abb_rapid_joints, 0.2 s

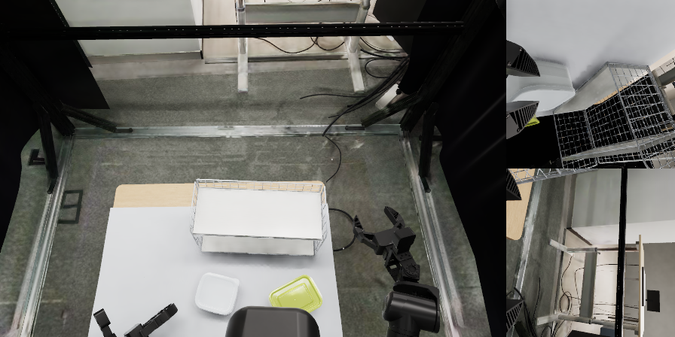R joints 17 -9 -23 -128 -9 34 34, 469 -332 192, 93 26 -26, 27 -96 -1, 94. L joints 64 35 29 -118 81 34 -40, 198 274 87, 64 -71 -29, -6 -42 90, 28. Camera 70 18 1275, 45 0 -89, -1 -100 -1
T_ROB_R: MoveAbsJ [16.7,-9.3,-23.4,-128.1,-9.2,34.2,33.7], vmax, fine, tool0;
T_ROB_R: g_MoveTo 94.4;
T_ROB_L: MoveAbsJ [63.9,35.0,28.8,-118.1,81.5,33.6,-39.5], vmax, fine, tool0;
T_ROB_L: g_MoveTo 27.9;

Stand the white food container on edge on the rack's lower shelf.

T_ROB_L: MoveAbsJ [60.0,38.6,24.8,-111.7,86.1,38.6,-42.3], vmax, fine, tool0;
T_ROB_L: g_MoveTo 27.3;
